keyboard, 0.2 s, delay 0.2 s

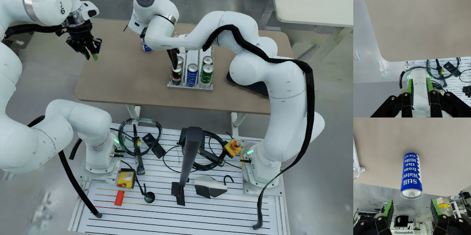R -163 741 878, -14 83 54, -96 1 -26, 70. L -356 654 600, -1 100 -7, 100 0 -9, 29. Camera 907, 1 90 43, 100 -1 0

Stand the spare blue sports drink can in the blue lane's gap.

R> a2 f16 w11 x1
